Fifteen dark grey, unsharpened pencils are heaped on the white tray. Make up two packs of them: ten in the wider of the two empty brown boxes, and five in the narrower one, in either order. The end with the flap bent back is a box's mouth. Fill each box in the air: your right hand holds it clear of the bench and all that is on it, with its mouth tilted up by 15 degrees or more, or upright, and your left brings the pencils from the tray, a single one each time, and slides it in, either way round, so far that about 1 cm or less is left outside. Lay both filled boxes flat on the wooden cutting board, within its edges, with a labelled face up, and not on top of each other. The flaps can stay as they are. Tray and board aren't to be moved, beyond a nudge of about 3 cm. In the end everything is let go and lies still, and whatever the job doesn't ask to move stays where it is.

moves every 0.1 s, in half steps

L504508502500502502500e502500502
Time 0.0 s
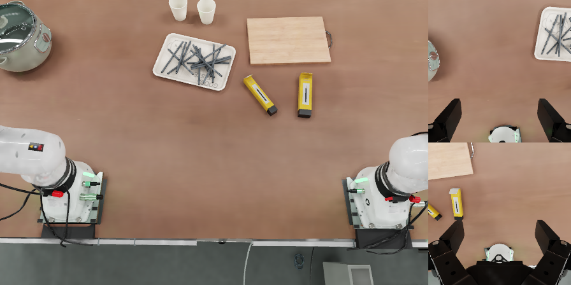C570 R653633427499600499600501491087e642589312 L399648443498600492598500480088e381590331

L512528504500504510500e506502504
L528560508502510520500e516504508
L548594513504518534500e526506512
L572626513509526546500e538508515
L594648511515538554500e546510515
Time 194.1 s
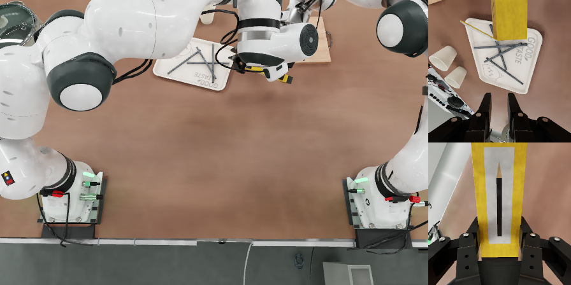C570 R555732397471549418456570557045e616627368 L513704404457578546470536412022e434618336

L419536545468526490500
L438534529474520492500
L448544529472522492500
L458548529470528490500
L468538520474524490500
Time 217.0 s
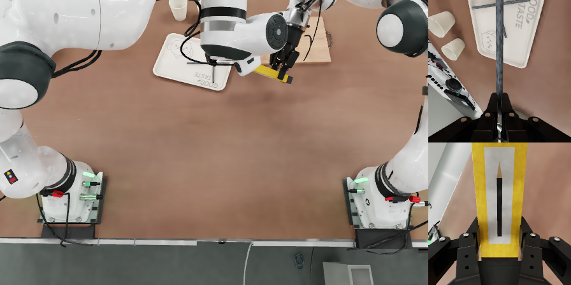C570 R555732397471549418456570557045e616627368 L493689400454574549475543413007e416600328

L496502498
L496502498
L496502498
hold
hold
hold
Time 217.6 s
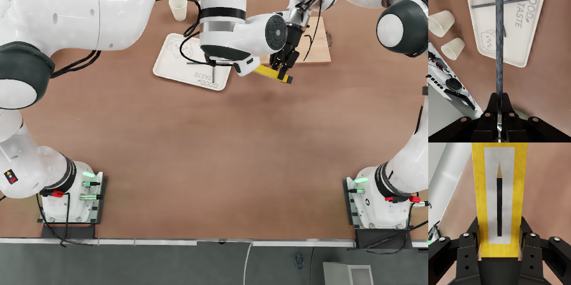C570 R555732397471549418456570557045e616627368 L492689399454574549475542413007e416599328

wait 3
L504504502
L508506500
L514512500
L522516500
L530520500
L536526502
L544528501
L548530503
L556530505
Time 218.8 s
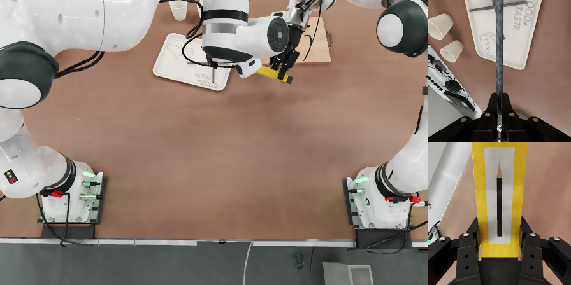C570 R555732397471549418456570557045e616627368 L494691399454574549474541413007e418601329

L558530505
L566534507
L572536509
L584544509
R492496502 L600554509
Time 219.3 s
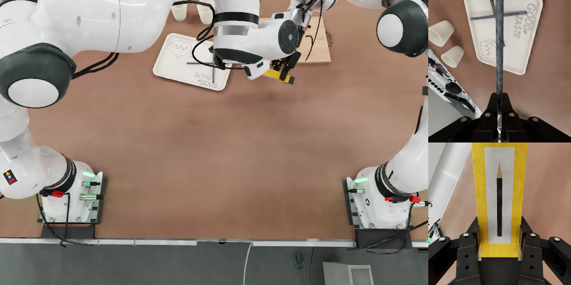C570 R557733397472550418457570557045e616627368 L500693399453574549474541413007e423605331

R484492502 L618566508
R476488500498502506490 L634580506
R466484500498504508490 L622578504502502494493
R454478499498504510490 L630586502502504490494
R442472497498506510490 L618580502500506488494
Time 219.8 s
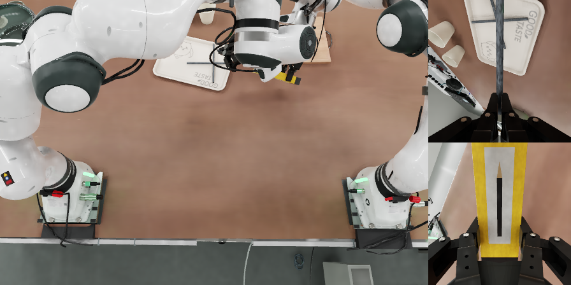C570 R564736398475551418459571557045e617627368 L506696400448570548475541412007e433614333

R434466495496506512490 L630586502500506486494
R426460495496506514490 L624580502500508484494
R422458493496506514490 L620578502500510482494
R418456493496506516490 L626584500500510480494
R414452491494506516490 L622582500500512478494
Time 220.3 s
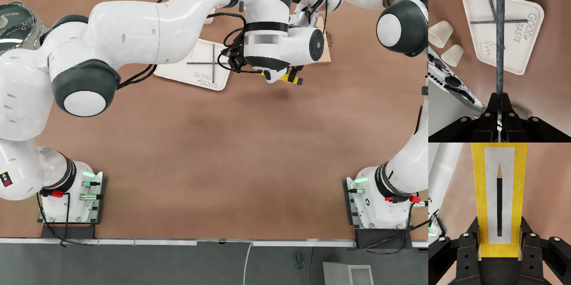C570 R566738399476553418460571558045e617628369 L509698400444569547475540412007e437620334

R412450489494506516490 L618580498500512478494
R410448489494506516490 L626586498500512476494
R408446489494506516490 L624584498500512476516
R406446489494506518490 L624584498500512476516
R404446489494508518490 L622582498502514476516
